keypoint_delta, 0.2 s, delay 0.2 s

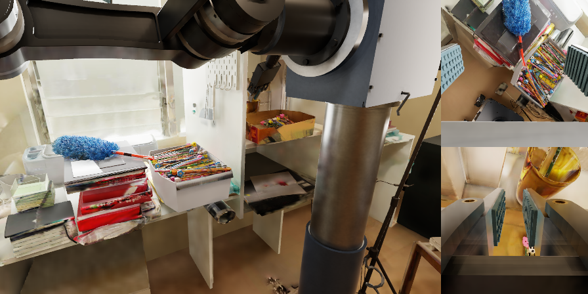R 149 162 1170, -20 71 68, 84 -23 49, 16. L -254 -100 553, -30 84 46, 37 -34 86, 84. Camera 517, 0 33 95, 100 0 0

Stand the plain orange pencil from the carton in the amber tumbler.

R477530508523540442515548440 L500500500500500500500500500
